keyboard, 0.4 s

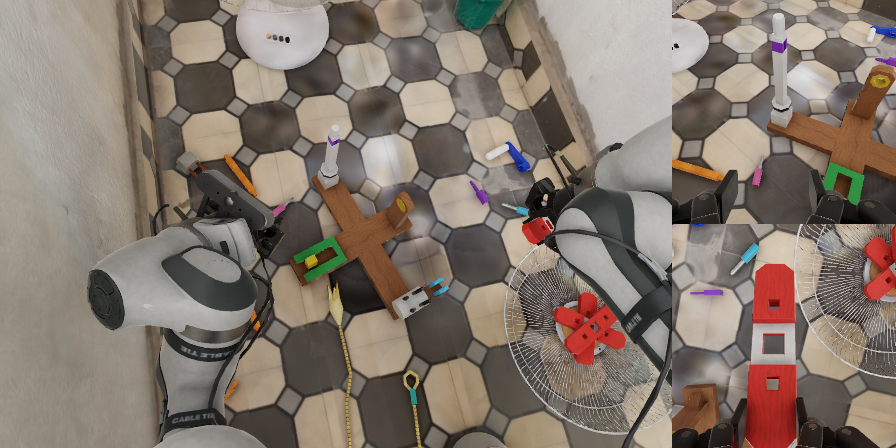R 420 696 213, 2 100 0, 45 -1 -89, 40. L -72 732 246, 41 73 54, 80 0 -60, 60. Camera 1003, 8 95 30, 100 -8 0

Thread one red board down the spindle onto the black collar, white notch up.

R> a60 r15 w27 i5 q17 j2 x40
